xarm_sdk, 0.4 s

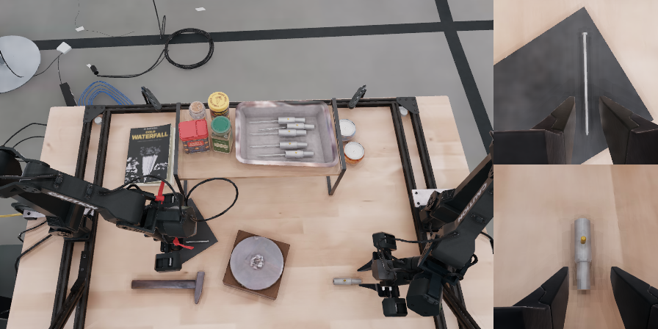R -148 -255 45, 2 63 -78, 100 -1 2, 29. L -38 189 43, 1 -31 -95, -100 -1 -1, 17. Camera -296 31 1046, 42 -1 -91, -3 -100 0
right.set_servo_cartesian([-147.9, -255.2, 44.8, 178.5, -38.8, 90.5])
right.set_gripper_position(312)
left.set_servo_cartesian([-38.2, 189.3, 43.5, -179.7, -17.9, -89.7])
left.set_gripper_position(182)

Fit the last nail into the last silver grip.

right.set_servo_cartesian([-151.9, -250.1, 16.8, 178.4, -38.9, 90.0])
right.set_gripper_position(307)
left.set_servo_cartesian([-38.8, 178.3, 15.3, -179.6, -17.9, -89.2])
left.set_gripper_position(180)
